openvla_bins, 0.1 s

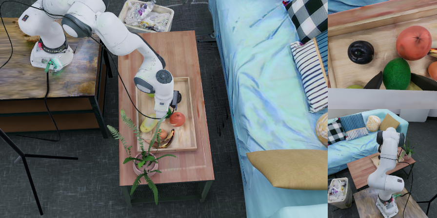R -2 12 1851, 0 45 89, -14 88 -45, 68. Camera 1685, 0 -46 -89

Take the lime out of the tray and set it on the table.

128 128 127 128 128 128 86
